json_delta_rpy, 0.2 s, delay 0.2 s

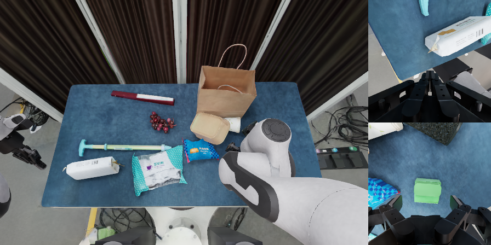R 359 -248 99, 0 0 -100, -52 -86 0, 85. L 332 506 150, -42 -38 -82, -11 -88 46, 1. Camera 182 -27 874, 40 1 -91, 0 -100 -1

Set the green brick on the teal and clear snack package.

{"right": {"position": {"x": 0.0, "y": -0.4, "z": -16.7}, "rotation": {"roll": 0.0, "pitch": 0.1, "yaw": -0.7}}, "left": {"grip": 0.00}}
